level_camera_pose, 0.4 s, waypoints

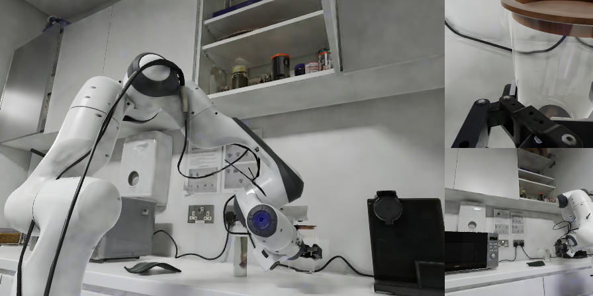R 239 61 969, 45 26 85, 89 -2 -46, 81. Camera 130, -1 -27 96, 100 -4 0
R560515492545526585589498454081

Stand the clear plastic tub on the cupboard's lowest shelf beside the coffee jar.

R548481492528528592596500470041
